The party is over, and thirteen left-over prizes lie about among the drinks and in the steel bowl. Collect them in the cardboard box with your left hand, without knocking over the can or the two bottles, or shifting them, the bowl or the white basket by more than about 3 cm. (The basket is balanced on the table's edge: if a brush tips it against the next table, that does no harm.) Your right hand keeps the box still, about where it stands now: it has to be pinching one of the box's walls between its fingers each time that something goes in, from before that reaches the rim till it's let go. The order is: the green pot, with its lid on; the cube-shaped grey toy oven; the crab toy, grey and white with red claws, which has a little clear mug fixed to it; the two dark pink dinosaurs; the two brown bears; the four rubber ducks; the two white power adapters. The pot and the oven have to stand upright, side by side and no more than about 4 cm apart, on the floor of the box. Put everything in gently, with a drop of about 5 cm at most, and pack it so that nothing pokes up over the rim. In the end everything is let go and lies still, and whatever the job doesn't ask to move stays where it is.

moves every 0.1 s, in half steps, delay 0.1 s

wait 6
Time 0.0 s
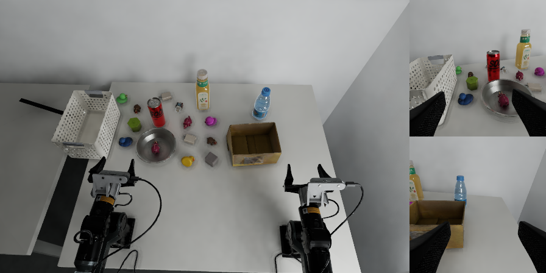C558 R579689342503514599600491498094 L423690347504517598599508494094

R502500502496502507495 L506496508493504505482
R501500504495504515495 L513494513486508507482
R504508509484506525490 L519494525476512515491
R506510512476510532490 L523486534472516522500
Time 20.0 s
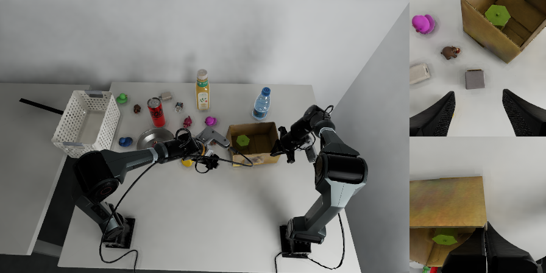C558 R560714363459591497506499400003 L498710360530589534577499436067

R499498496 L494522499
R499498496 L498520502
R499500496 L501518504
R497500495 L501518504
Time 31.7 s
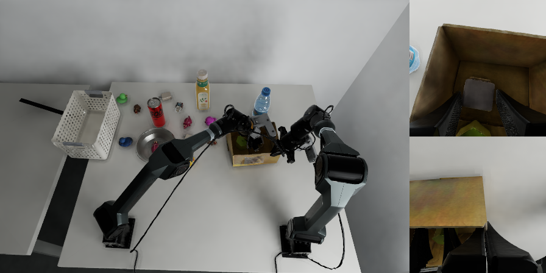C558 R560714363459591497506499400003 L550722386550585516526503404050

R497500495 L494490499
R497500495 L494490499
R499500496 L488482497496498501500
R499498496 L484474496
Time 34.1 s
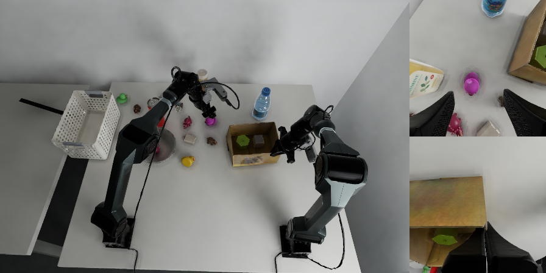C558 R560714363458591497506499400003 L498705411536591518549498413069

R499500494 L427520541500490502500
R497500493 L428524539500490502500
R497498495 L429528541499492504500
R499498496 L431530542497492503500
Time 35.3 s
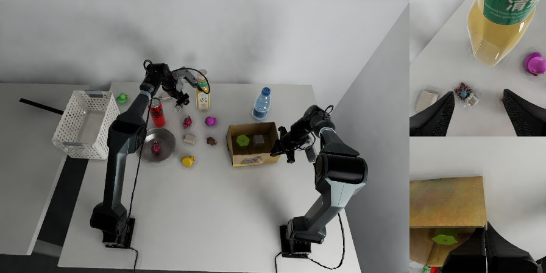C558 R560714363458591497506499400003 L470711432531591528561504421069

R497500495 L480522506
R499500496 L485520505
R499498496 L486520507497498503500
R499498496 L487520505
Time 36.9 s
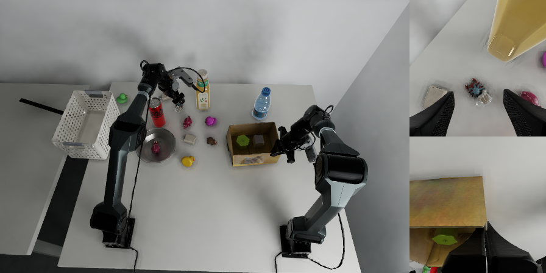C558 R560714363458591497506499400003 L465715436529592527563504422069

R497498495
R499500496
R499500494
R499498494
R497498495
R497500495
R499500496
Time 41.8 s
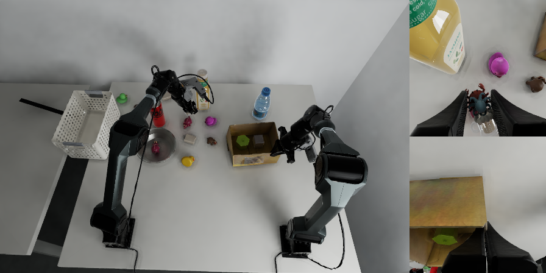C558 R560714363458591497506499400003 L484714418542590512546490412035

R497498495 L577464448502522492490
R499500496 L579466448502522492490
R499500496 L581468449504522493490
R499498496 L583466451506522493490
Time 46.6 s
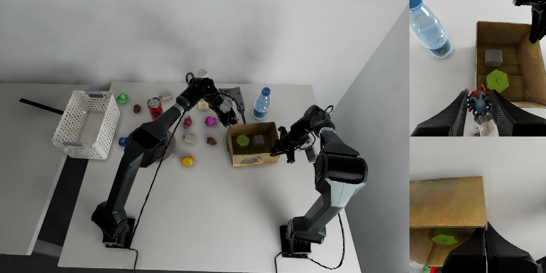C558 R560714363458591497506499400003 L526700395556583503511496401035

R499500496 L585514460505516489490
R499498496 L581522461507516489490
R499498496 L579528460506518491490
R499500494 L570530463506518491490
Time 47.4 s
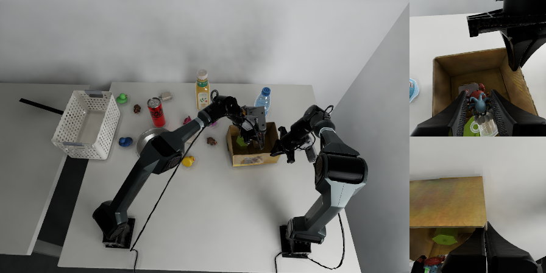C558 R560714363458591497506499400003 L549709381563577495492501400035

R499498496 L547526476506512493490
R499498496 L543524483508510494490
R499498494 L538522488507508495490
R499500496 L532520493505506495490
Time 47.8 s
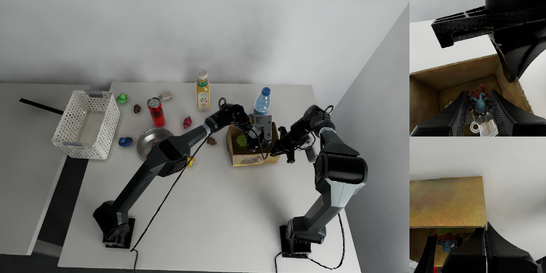C558 R560714363458591497506499400003 L556714377565576493485503401035

R497500495 L525518497505506497490
R497498495 L520516501505504497490
R499498496 L514514501
R499498496 L509506498
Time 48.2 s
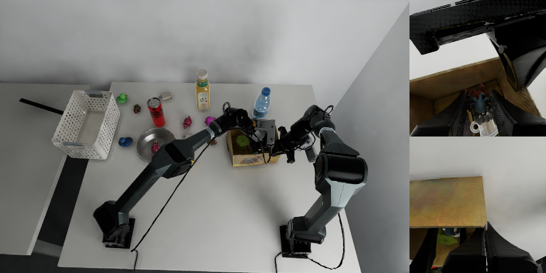C558 R560714363458591497506499400003 L560719376565575492482505402035

R499500496 L508500500
R499498496 L508494502503502497514
R499498496 L506492501503500497511
R499500496 L504492501502500498509
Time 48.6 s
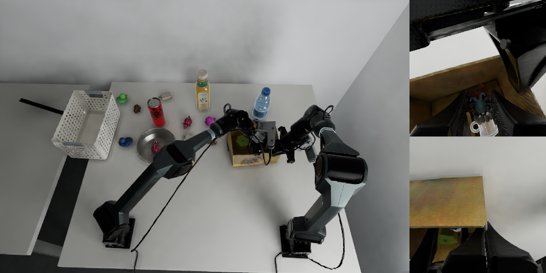C558 R560714363458591497506499400003 L560720376565575492481506402040

R499500496 L504492501
R499498496 L502492498
R499498496 L500496498
R497498495 L493498503500496502500
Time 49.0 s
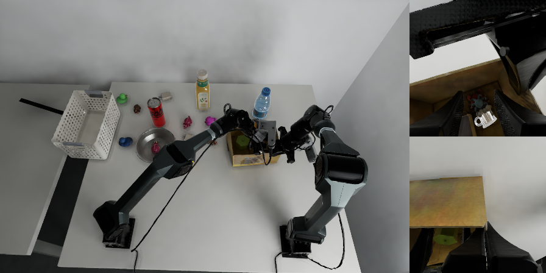C558 R560714363458591497506499400003 L561719376566575493481507402045

R497500495 L488494508497492503500
R499500494 L474486517498484508500
R499498496 L461478526498476510500
R499498496 L446466531495468511500
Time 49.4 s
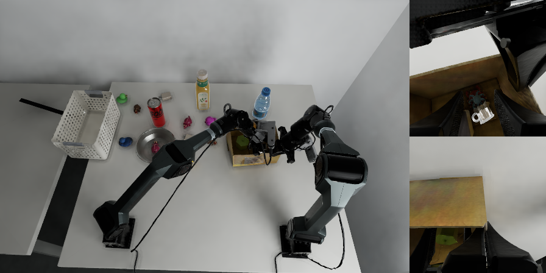C558 R560714363458591497506499400003 L559720376564576493484505401045

R497498495 L433458534493462511500
R497498495 L423456532491458510500
R499500494 L414456534491456510500
R499500494 L409462531491454510500
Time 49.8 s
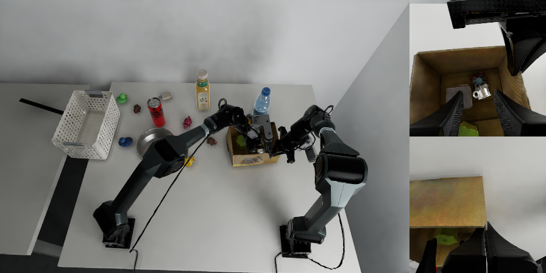C558 R560714363458591497506499400003 L549713378559581501503499400045

R499498496 L408468526491454510500
R497498495 L404476523491454510500
R499500496 L404482523491456510500
R499500496 L401492523491456512500
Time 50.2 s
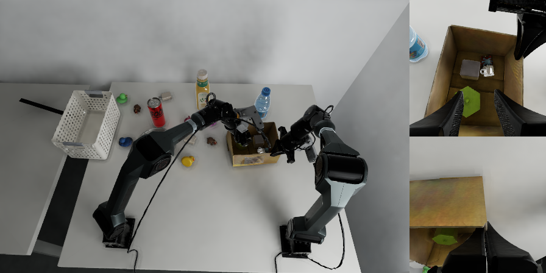C558 R560714363458591497506499400003 L536706380553584510527494404045

R499498496 L399500522491456512500
R499498496 L398508518491454512500
R497500493 L398514518491456510500
R499500496 L398520516493456513515
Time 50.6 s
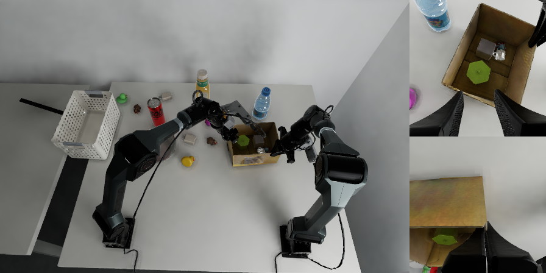C558 R560714363458591497506499400003 L523703380547587515547490412045

R499498496 L398524516493458513515
R499498496 L396528515493458513508
R497500493 L396530513493458513500
R497498495 L396532513493458515500
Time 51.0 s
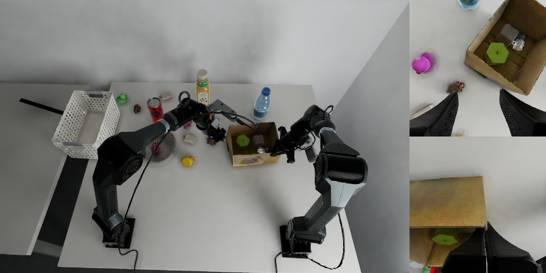C558 R560714363458591497506499400003 L506703380539590521568487428059

R499498496 L395536511493460515500
R499500496 L393538509493460515500
R499500496 L393540509492460517500
R499498496 L394540507492460517500
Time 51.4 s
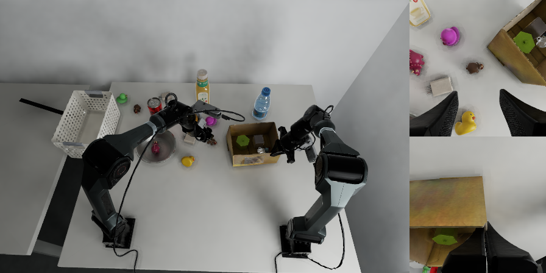C558 R560714363458591497506499400003 L492705379530592524583487446059

R499498496 L392540506492460517500
R499498496 L391542502490460518500
R497498495 L391544500488460518500
R497498495 L390546496488462518500
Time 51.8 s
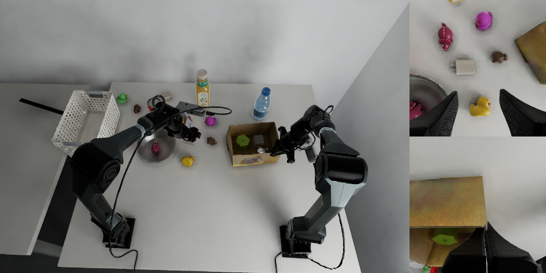C558 R560714363458591497506499400003 L477706379522594526594488467059

R499498496 L389548491485462519500
R499500496 L388548489485462521500
R499500494 L394548488485464521500
R499500496 L412544488485474519500
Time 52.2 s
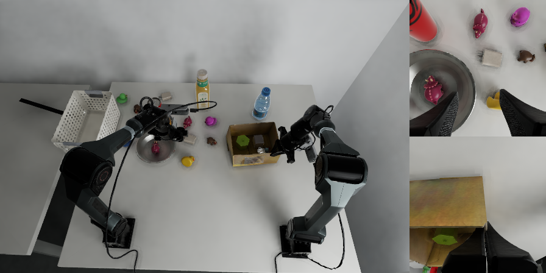C558 R560714363458591497506499400003 L464708377514596526599489489059

R499498496 L423542489486478517500
R497500495 L428540490486482517500
R497498495 L431540488486482517500
R499500496 L437540488486486517500
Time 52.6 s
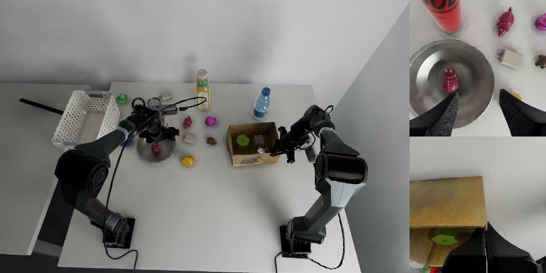C558 R560714363458591497506499400003 L456709377510596525599490501059

R499500496 L443540487488488518500
R499500496 L451538489488492518500
R499498496 L453538489488494518500
R499498496 L453536489488494518500
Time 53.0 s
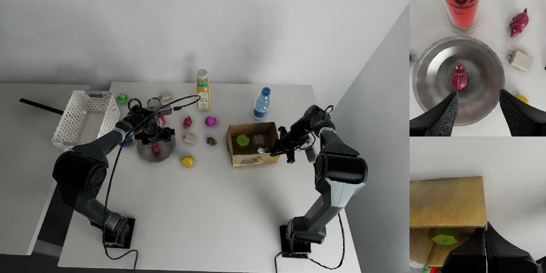C558 R560714363458591497506499400003 L452710376507597525599491510059

R499500494 L449538489486492517500
R499498496 L449538489486492517500
R497498495 L454538487486494517500
R497498495 L460536487486498515500
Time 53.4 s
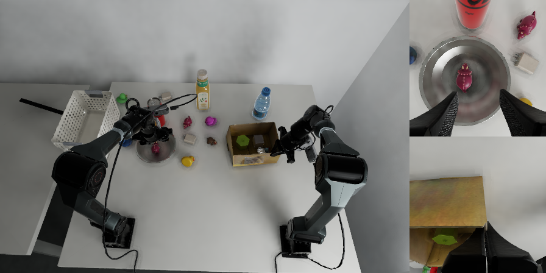C558 R560714363458591497506499400003 L449710376505597524599491514059

R499498496 L464534488488500516500
R499498496 L466534488488502516500
R499500496 L468536489488502516500
R499500494 L469536491488502516500
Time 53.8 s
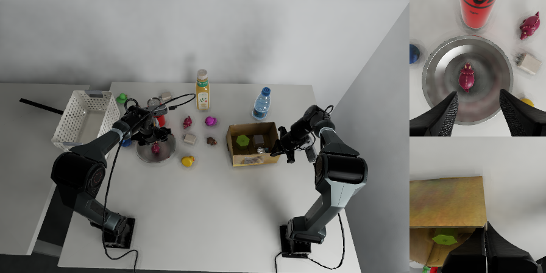C558 R560714363458591497506499400003 L448711376504597524598492516059

R499498494 L473532492489502514500
R497500495 L483524492490500510500
R497500495 L491514494493500505500
R499498496 L497508497
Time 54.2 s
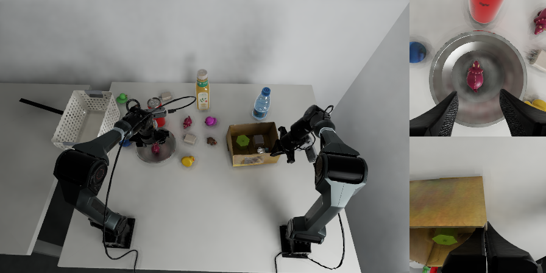C558 R560714363458591497506499400003 L445714375499598520599498515059

R499498496
R499498496
R499498496
R499500494
R497500495
R497498495
R499498496
R499500496
R499500494
R499498496
R499498496
R497500493
R497500495
R499498496
R499498496
R499498496
R497498495 L503508515506504499500
R499500496 L506518528511508498500
R499500496 L507536532511510498500
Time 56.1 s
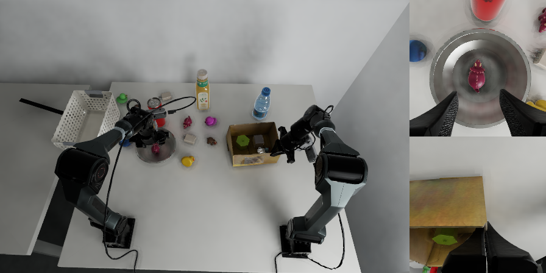C558 R560714363458591497506499400003 L444715375499598520599498515059

R499498496 L504548528508512500500
R499498496 L499552520504510501500
R499500496 L498548516504508501500
R497500495 L497542512504506501500
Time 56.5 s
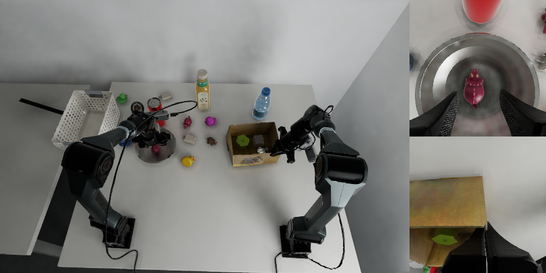C558 R560714363458591497506499400003 L445723378500598521599498510059

R497498495 L500536510502506500500
R499498496 L498530508
R499500496 L499524506502504500500
R499500496 L499518504
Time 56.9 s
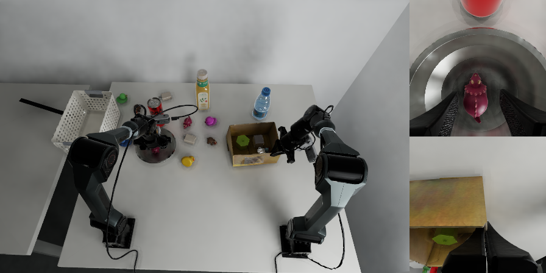C558 R560714363458591497506499400003 L444729379500598520600499508059

R499498496 L502512502502504500500
R499498496 L502506502502504500460
R499498496 L502502502502502498460
R499500494 L501498504504502499460
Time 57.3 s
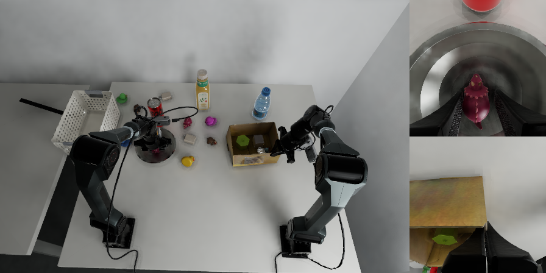C558 R560714363458591497506499400003 L444731379499598519600499507038

R497500493 L501498504504502499470
R497500495 L501498504504500499470
R497498495 L501498504504500499470
R499498496 L505492497500500498490
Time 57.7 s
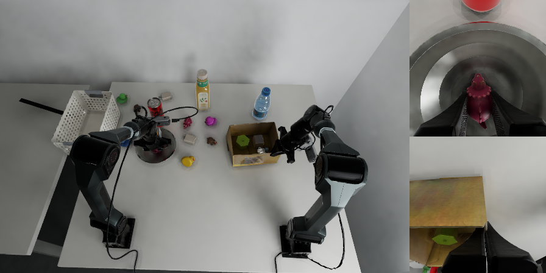C558 R560714363458591497506499400003 L444732379499598520600499506031

R499500496 L507486489497498497490
R499498496 L520470486495498495490
R499498496 L533454483494498492490
R499498496 L549438491496498491490
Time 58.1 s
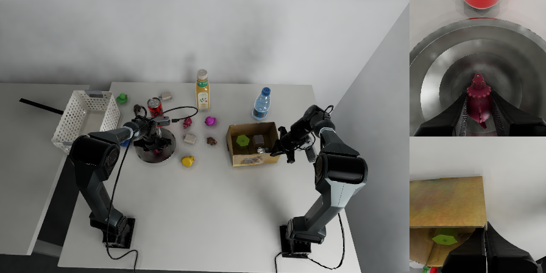C558 R560714363458591497506499400003 L444730378500598518600499507031

R499498496 L566428499500498490490
R499500496 L576428499503500488490
R499500496 L580432498503500488490
R499498496 L583436494503502488490
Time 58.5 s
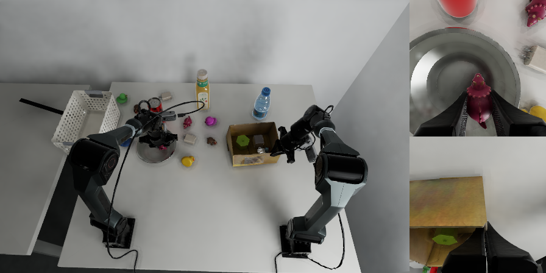C558 R560714363458591497506499400003 L452723378503598517600495506031

R497498493 L585438495503502488490
R497500495 L588442493501502488490
R499500496 L590446492501502488490
R499498496 L592450490501502488490
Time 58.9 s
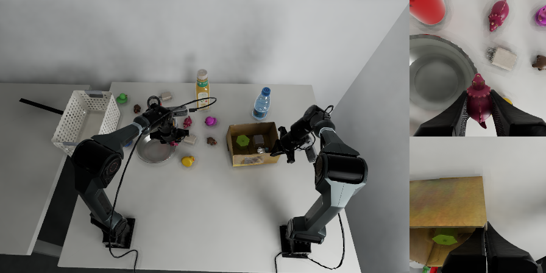C558 R560714363458591497506499400003 L465715378508598519599491504031

R499500494 L593456488499502487490
R499500496 L593460488498502489490
R499498496 L593458488499502487490
R499500496 L593458488501502488490
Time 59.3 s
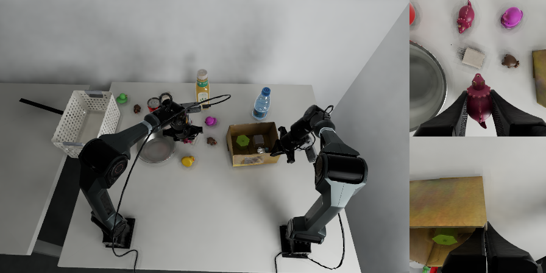C558 R560714363458591497506499400003 L480709377514597519599485502031

R497498495 L593458486501502488490
R497498495 L594456484501502488490
R499498496 L594456484501502488490
R499498496 L594454484501502486490
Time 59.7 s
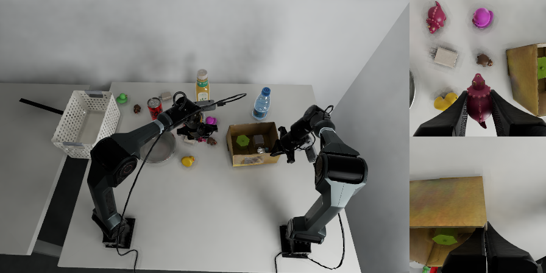C558 R560714363458591497506499400003 L492705377518596520598482500031

R499498494 L592452484501502486490
R499500496 L592452482501504486490
R497500495 L595450480501504486490
R497500493 L597452481502504484490
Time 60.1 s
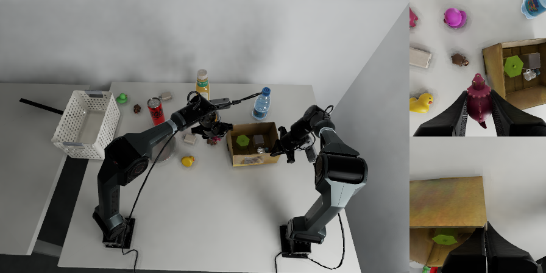C558 R560714363458591497506499400003 L508701376523595520597477497031

R499498496 L597454481504504484490
R499498496 L596460485504504484490
R499500494 L589466487504504484490
R499500496 L566468488503502486490
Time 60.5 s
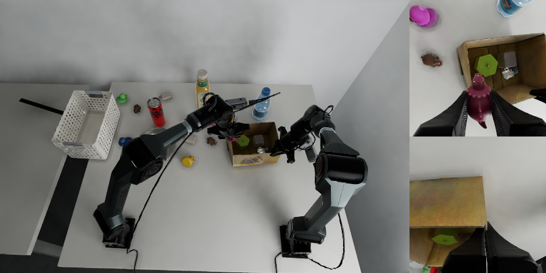C558 R560714363458591497506499400003 L523700375528594520596473495031

R499500496 L554472490503500488490
R497500495 L547474490503500488490
R497498495 L545474492503502488490
R499498496 L541470493503502488490
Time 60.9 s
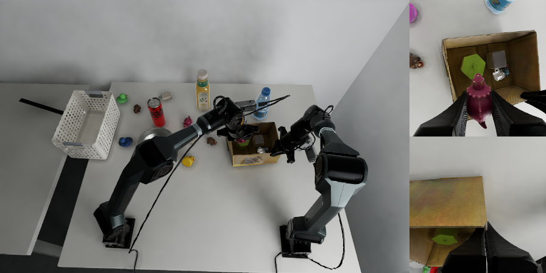C558 R560714363458591497506499400003 L531703374529594519596471494031

R499500496 L535466491505502489490
R499498496 L527460490505500489490
R499498496 L525460489503500488490
R499498496 L525460491505500489490
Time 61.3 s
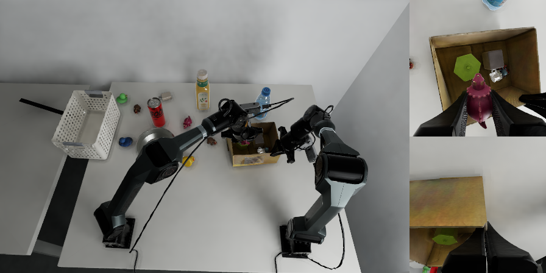C558 R560714363458591497506499400003 L534706374530594519596471493031

R499498496 L524462493505502489490
R497500495 L525464491505502489490
R499500496 L524460493505502489490
R499498496 L522454493505502489490
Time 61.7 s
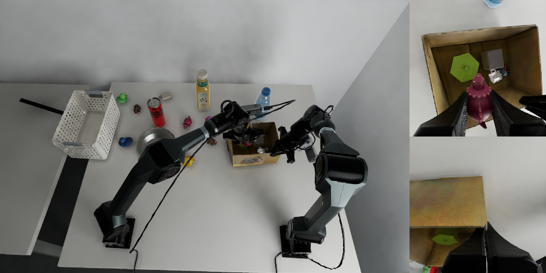C558 R560714363458591497506499400003 L536708374529594518596471493031

R499498496 L518450494505500489490
R497500493 L514448491505500489490
R497500495 L512448491505500489490
R499500496 L512448491505500489490
